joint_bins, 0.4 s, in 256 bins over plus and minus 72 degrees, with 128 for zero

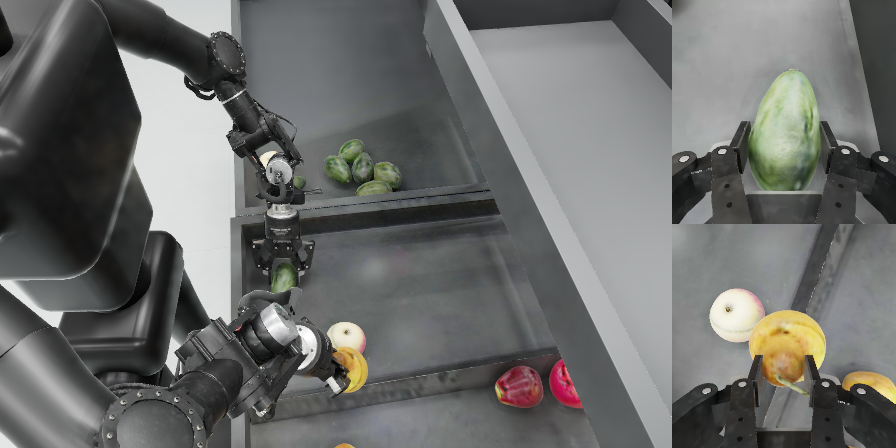R joints 63 -28 -11 89 107 -21 30, 372 -146 177, 34 21 -92, 48 -88 -2, 36. L joints -40 11 3 -46 -27 -3 31, 262 107 31, -3 -50 -86, -100 5 0, 57. Camera 362 -463 984, 2 61 -79, 100 -3 0

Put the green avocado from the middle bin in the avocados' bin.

127 122 126 128 134 121 127 0 125 128 135 128 122 127 126 47
